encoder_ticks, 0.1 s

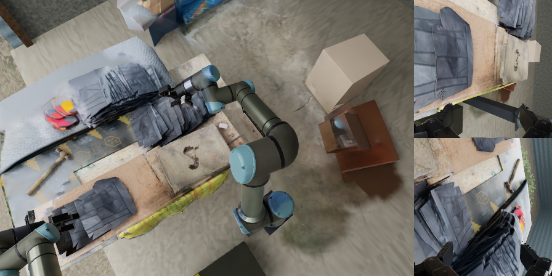R joints 73 -73 97 -134 -44 28, 708 -258 282, 44 63 -64, 36 53 77, 87. L joints 93 -83 107 -102 -139 195, 470 346 235, -10 -76 -64, -4 -64 77, 88. Camera 18 6 1372, 34 -26 -91, -61 -79 0
2880,1220,3146,519,1547,2361,87,3110,1106,3269,884,470,4265,88

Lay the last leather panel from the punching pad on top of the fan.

2880,1220,3146,519,1547,2361,87,3112,1101,3269,889,470,4267,88
